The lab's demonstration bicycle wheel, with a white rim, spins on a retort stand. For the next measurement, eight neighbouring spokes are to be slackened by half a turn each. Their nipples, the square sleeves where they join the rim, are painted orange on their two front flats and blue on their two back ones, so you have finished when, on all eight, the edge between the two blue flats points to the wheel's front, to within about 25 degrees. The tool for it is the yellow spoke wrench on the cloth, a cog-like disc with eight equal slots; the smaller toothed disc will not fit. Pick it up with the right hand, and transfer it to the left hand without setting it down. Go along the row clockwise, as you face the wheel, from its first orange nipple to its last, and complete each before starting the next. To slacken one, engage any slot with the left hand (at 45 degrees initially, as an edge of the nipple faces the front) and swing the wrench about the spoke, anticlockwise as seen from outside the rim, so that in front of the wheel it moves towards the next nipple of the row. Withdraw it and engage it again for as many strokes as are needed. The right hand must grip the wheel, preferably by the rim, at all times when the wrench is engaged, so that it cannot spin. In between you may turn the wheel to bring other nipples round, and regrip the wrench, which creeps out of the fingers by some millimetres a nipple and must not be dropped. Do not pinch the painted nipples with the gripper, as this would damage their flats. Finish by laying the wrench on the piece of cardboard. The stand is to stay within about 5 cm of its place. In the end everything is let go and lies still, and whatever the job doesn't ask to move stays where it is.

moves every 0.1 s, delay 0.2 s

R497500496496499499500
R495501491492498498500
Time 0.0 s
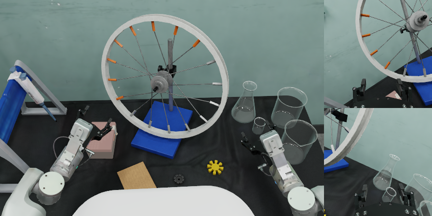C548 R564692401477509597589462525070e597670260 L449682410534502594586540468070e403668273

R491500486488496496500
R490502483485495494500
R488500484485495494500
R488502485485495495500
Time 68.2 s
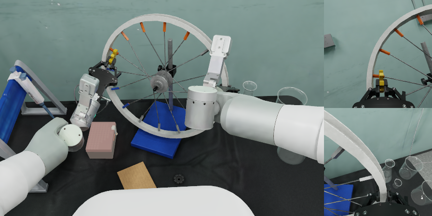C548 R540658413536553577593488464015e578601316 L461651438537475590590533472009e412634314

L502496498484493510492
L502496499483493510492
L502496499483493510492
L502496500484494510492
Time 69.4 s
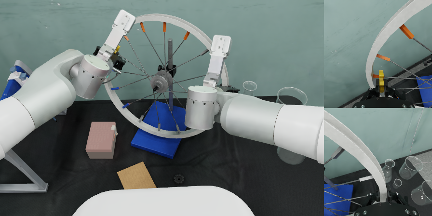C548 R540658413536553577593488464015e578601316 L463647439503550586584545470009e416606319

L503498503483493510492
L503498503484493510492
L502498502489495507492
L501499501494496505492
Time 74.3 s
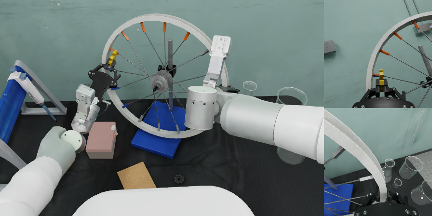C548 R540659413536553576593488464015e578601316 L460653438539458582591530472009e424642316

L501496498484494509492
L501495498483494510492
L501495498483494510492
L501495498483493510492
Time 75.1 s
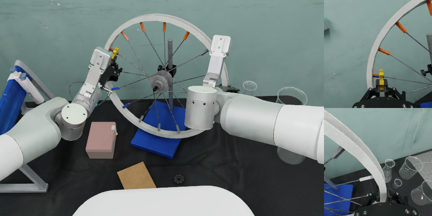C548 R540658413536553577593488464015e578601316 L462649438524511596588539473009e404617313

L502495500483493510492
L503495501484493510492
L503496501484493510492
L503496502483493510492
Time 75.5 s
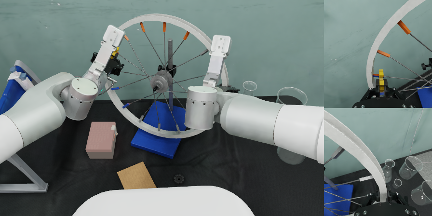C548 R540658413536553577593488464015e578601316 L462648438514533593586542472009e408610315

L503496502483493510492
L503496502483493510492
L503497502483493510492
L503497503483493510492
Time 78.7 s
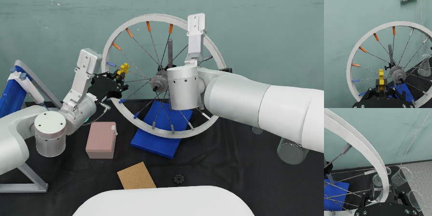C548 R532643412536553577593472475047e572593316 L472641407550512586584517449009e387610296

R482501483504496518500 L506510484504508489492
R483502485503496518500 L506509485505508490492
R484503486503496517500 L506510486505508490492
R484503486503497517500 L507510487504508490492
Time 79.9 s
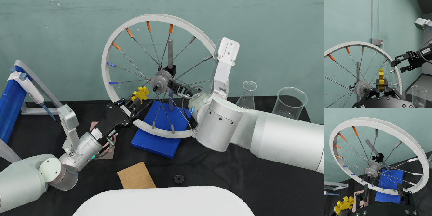C548 R509643397479546586588548495065e596609308 L483646389572463559563498422009e392628300

R486507489503497517500e510532490 L501502500e499514494
R486508488502496517500e508534490 L499502501
R486509488501496518500 L499503501
R488509489502497516500 L500502500
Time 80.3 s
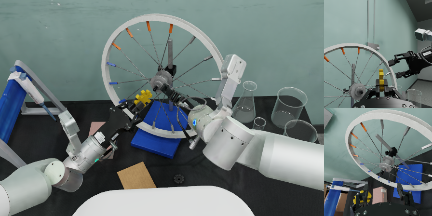C548 R503643392463534587573568504065e600619305 L484647389572459556561498421009e394633300

R489508490501498513500 L501502500
R492508492501498510500 Le498507495
R496505496500499506500e501516494 Le498508494
R497505497499499505500e500515494
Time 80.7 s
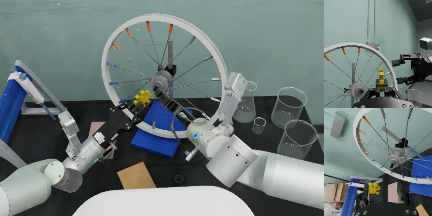C548 R498644389454523586558581509065e602628302 L484647389573460556561499420009e394634300

R495503496500499506500
R494505495500498507500
R494505495501498507500
R495505496501499507500
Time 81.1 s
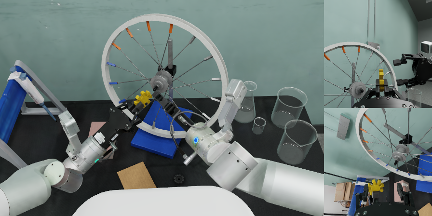C548 R495644387449517585549586512065e602633300 L484647389572460556561498421009e393635298

R498505498500500504500 Le499507495
R499504499 Le499507495
hold
hold
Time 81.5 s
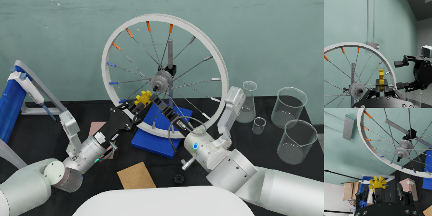C548 R495645386448514584545588513065e602636299 L484647389572460556561498421009e393636298

hold
hold
hold
hold
hold
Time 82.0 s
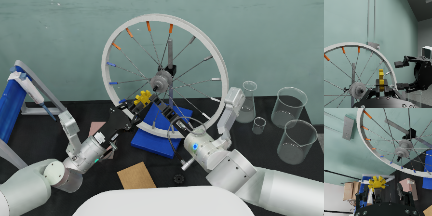C548 R495645386448514584545588513065e602636299 L484647389572460556561498421009e393637297

hold
R496501500500499503500
R493501500501498506500
R489502501501497508500
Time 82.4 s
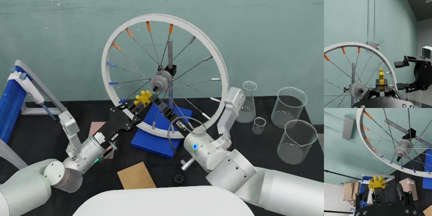C548 R494645386448513584543589513065e601637299 L484647389572460556561498421009e393637297

R487503503501497509500
R484503507501497509500e486522499
R484504510501497507500e484522500
R488504509501498505500 Le499506496
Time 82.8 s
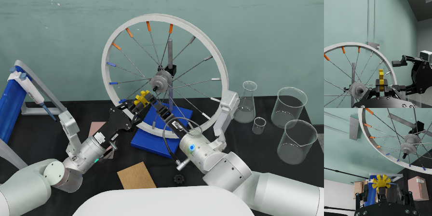C548 R489645388443505582532593517065e598641299 L484647389572460556561498421009e393637297

R491503508500499503500 Le499507495
R492501507
R495499505
R497498502501499500470e496506499
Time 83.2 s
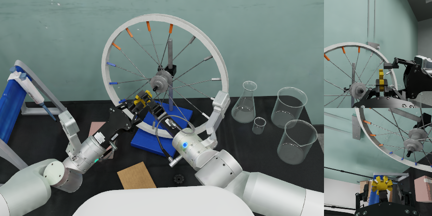C548 R485647391441502581527595517065e594646299 L484647389572460556561498421009e393638296

R499498501501500500470e498506498
R500501500500500501479
R499500499500500500487
R499499499500500500487
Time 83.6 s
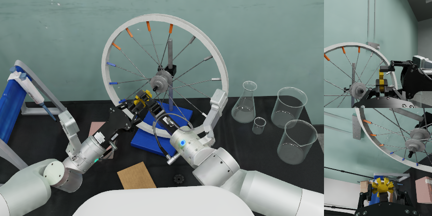C548 R484646392441501581526595518049e593648299 L484647389572460556561498421009e393639296

R500499499500500500487
R500500499 L500501500500500500514
L500501500500500500508
L500500500500500500507
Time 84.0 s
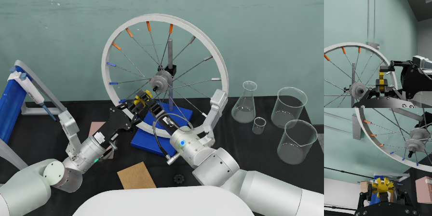C548 R484646392441501581526595517049e592648299 L484647389572460556561498421013e393639296

hold
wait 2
L501499502501500498500
L502499503502500497500
L504497503504500495500
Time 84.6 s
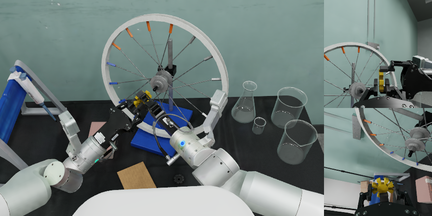C548 R484646391441501581526595517049e593648299 L484647389572459556561498421017e394640297

L505496503504499494500
L504498503503499495500e511517501
L503498502503500495500e510517499
L502499503502500495500
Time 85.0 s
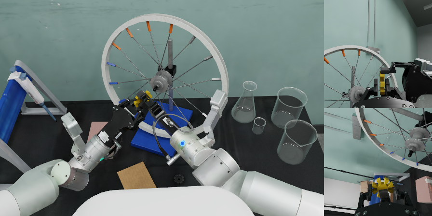C548 R484646391441501581526595517049e593648299 L486646390569452554561499421017e398643298

Re498505497 L502499502502500497484
Re498505497 L501499500501499499484
L499499500501499499491
R498501500 L498498500500500499492
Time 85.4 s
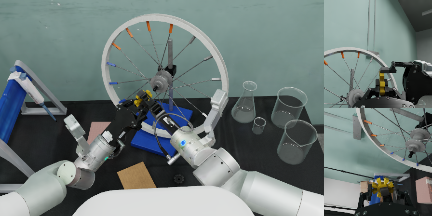C548 R485646392441501581526595518049e592648299 L487646391568449553561498421009e400647299

L498498500500500499492
L499498500500500500492
hold
hold
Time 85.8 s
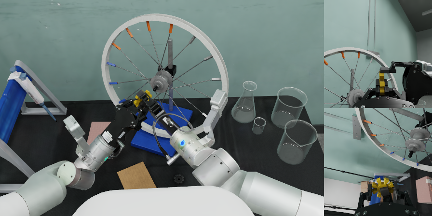C548 R484646392441501581526595518049e592649299 L486646391567449553561498421009e400647299

hold
hold
R500501500500500500518
R500501500500500500518
R500501500500500500514
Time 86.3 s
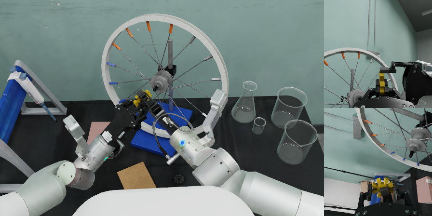C548 R484646392441501581526595518051e592649299 L486646391567448553561498421009e400647299

hold
hold
hold
hold
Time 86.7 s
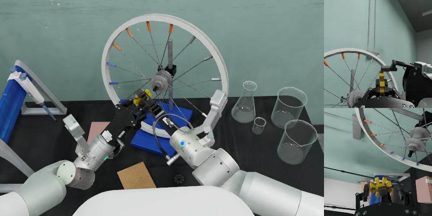C548 R484646391441501581526595518065e593649298 L486645391568448553561498421009e400647299

R507501492
R514502483499501499500
R523513483497505498500 L495500503501497501492
R526521486496507498500 L490500506502495503492
R523524488495507498500 L489498506502495503492e495503493
R521527496495508498500 L485496509503494504492e495502493
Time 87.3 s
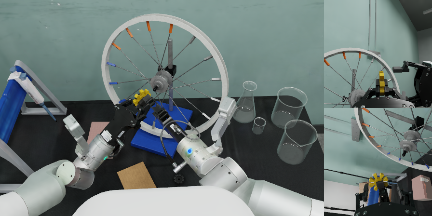C548 R492650386446504584529595514065e597649294 L485646392567450555563500423009e399647298

R520530503495510498500 L480498515503491506492
R518531505494510497500 L480499516503491506492
R513531506494509497475 L482497518504491506492
R513532509494510497475e487514499 L482499520504490507492
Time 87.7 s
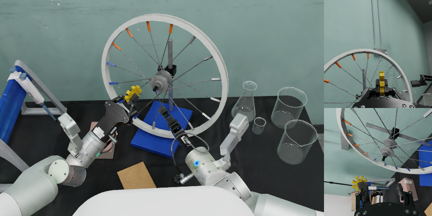C548 R501662387459513590534594502061e597652291 L477645397564453560572510431009e397646297

R511530508494509498482e487514499 L483499519503491506492
R510530508494510499500 L484500522503492506492e502502501
R510532510494511497500 L484501526503491508492e505504503
R507529507494509497500 L484500524503491506492
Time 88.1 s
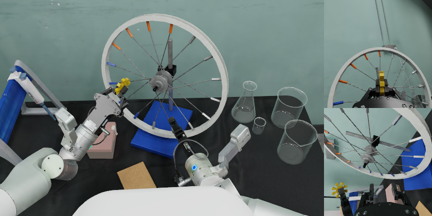C548 R505672391471520594536593491040e593655292 L472646404562456565577519439009e397645297

R506528508495509498500 L486500526503491505492
R508530510495511498500 L487501532504490506492
R505530508494509498500 L488500529504491506492
R503526507495508498500e478513500 L491500527503493505492
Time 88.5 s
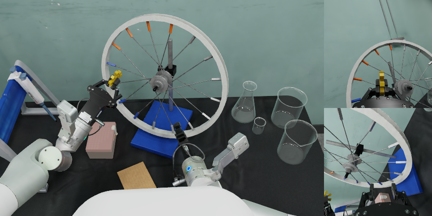C548 R509685395486528595537590478040e587659294 L465647415557459571582529451009e400645300

R505523507496508498500e478514498 L493501526502494504492
R504523505495507499500 L495501524502494504492
R503518504496506499500 L496501519502495504492
R502511504498505499500 L497500514502497502492
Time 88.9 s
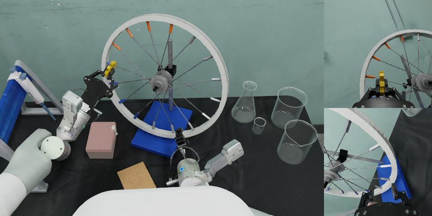C548 R511694397497535594538587469040e579662294 L461648425553461575584536460009e406646305

R501509503498503499500e488508497 L498501511501498502492
R502508503498503499500e489509495 L499499509501498501492
R503510502498503500500 L499498508502498501492
R501509502499503500500 L500499507
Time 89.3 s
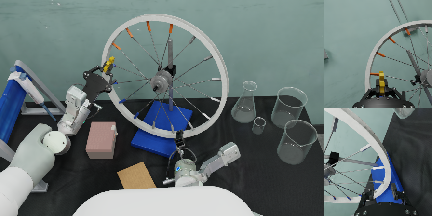C548 R512698399503537593538586465040e574664294 L460648430551462577584540464009e410646308

R502507502499503500500 L500499507501499501492
R501507502498503500500 L500498507501498501492
R502506502 L500498506
R501502502e494505495 L501500503
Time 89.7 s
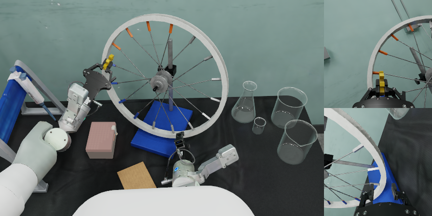C548 R512702399507539592537585461040e571666294 L459649433550462578585542467009e413646309

Re496505495
R501503499 L501497499
R501502499 L501497499
L501497499
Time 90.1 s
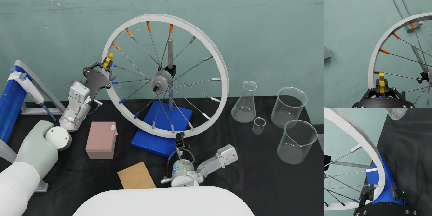C548 R512702400507539592536585461040e570667293 L459649434549462578585542467009e414646310

L500498499
hold
hold
hold
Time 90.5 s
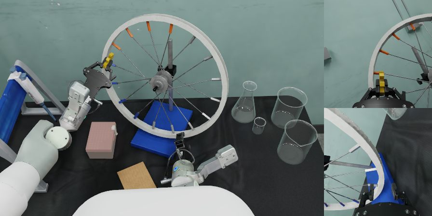C548 R512702400507539592536585461040e570667293 L459649434549462578585542467009e414646310

hold
R500502505 L501499502
R501504511 L502499503
R501506514 L504499505501500501492
R501504515 L504499505
R501503511 L503500504
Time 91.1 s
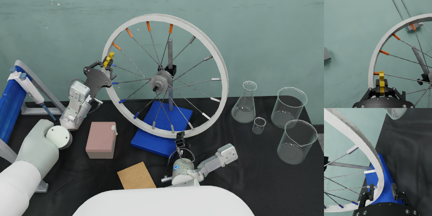C548 R513704403507539592536585461040e568667293 L460648435550461578584542467009e416646311

R501502509 L502500504
R500503508 L501500504
R500503508 L502498504
R500502507 L502498503
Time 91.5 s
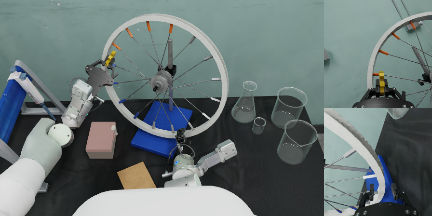C548 R513705407507539592536585461040e566666294 L461648436550462578584543467009e419646312

R500501506 L501499502
R500501506 L501499503
R499502506 L501499504501499500492
R499501504501500500460 L501498502
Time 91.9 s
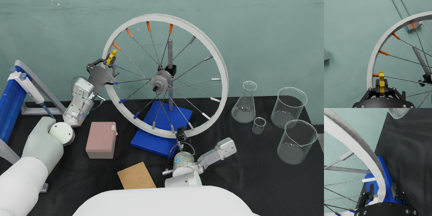C548 R513706409507539592536584461040e564666295 L461648437550462578584543467009e420645313

R499500502501500500460
R500500501500500500472
R500500500500500500487
R500500500500500500487
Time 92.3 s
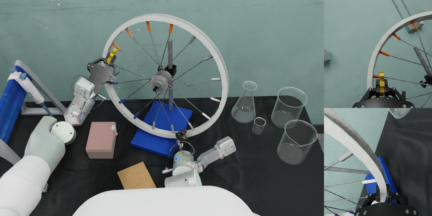C548 R513706410507539592536585461014e563666295 L461648438549461578584543468009e422645314

R500500500500500500487
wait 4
L502501504
L503500507
L505497508
L504495507
L504496506499499500492e503498502
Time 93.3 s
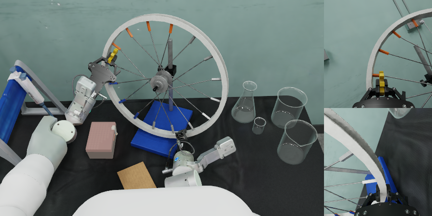C548 R513706410507539592536585461014e563666295 L462648440549461578584543468009e425645315

L503497505498498501492
L501498502495497503492
L501499500492496504492
L501499497489494507492
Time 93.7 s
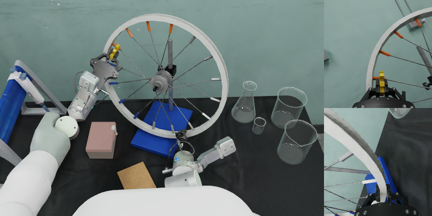C548 R513706410507539592536585461014e563666295 L463647442547465581585543469009e423643315

L501499497486493508492
L501499497485492509492
L501499497485492510492
L502499498485492510492
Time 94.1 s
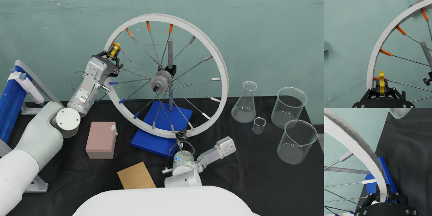C548 R513706410507539592536585461014e563666295 L464646442539488591584546470009e409637311

L502498498486492509492
L502499499486492509492
L502499499485492509492
L502499499485492509492
